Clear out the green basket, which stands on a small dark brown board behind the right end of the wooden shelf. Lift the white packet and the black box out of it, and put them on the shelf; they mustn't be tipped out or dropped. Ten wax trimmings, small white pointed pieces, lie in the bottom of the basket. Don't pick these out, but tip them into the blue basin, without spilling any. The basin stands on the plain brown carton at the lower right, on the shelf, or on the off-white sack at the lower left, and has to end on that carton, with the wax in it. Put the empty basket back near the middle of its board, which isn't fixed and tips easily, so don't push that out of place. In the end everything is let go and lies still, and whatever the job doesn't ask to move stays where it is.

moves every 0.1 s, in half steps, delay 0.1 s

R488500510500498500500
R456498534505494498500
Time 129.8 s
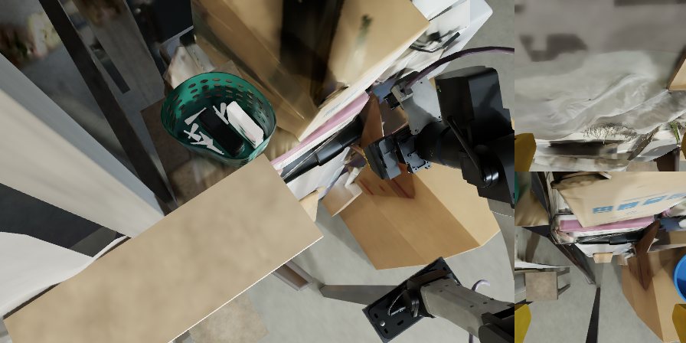C575 R557671311477590536584500554094 L416667197451552570581500558094

R402496565510488498500
R343492589518484500500
R302494586521486502500
R279504565521488504500
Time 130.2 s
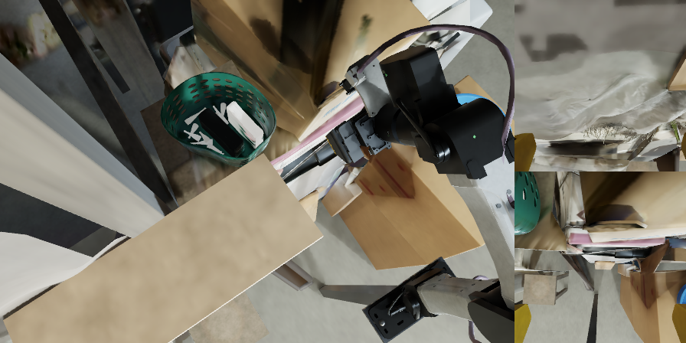C575 R538673320473590536577497564094 L416667197451552570581500558094

R279510539521492508500
R310510516520496510500
R372500505515502510500
R438484507512508508500
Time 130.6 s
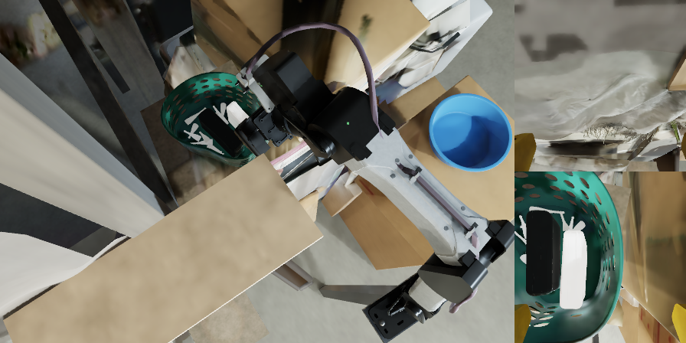C575 R502679325468587538569493572094 L416667197451552570581500558094

R480472512510510507500
R493468514510508507500
R490474511508506506500
R491480509506504505500
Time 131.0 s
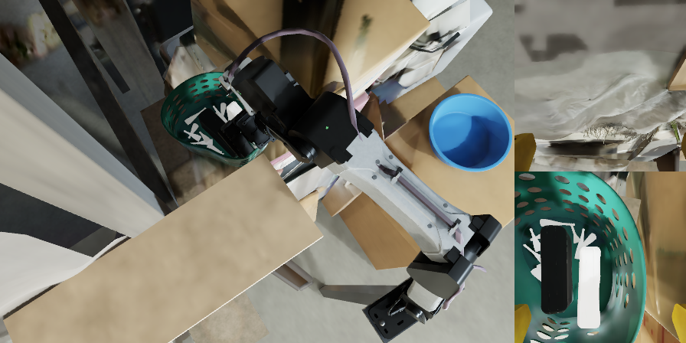C575 R498679325468585541570493571094 L416667197451552570581500558094

R491480509506504505500
R493486505504504504500
R492492503
R494496499
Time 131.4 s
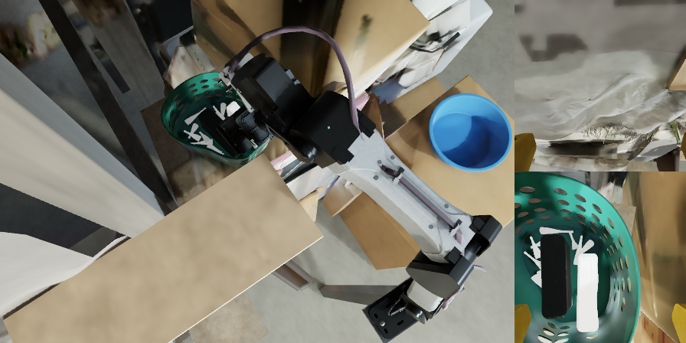C575 R497677326467584543572492569094 L416667197451552570581500558094

hold
hold
hold
hold
R494508504497500496481
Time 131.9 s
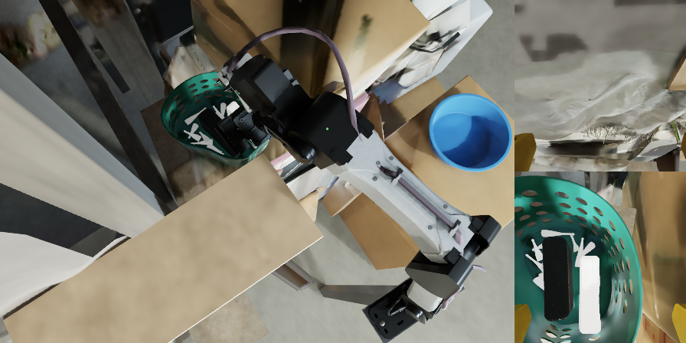C575 R497677326467584544572492569094 L416667197451552570581500558094

R487516504494500495481
R485526504489500490473
R484532501488500487481
R484532505488500489473
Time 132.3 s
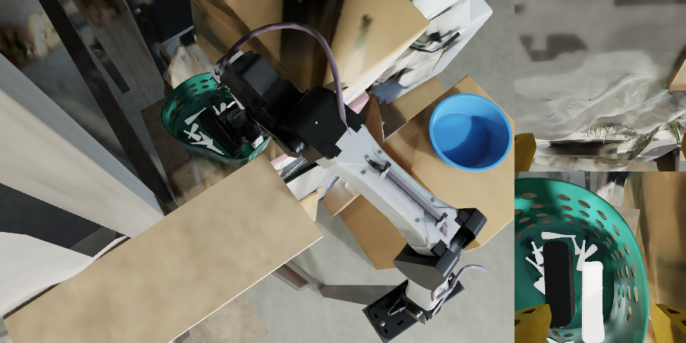C575 R494679327469586542572492569062 L416667197451552570581500558094

R484532505489500490481
R486540511488502492490
R487546512490500493500
R494540508490500493500
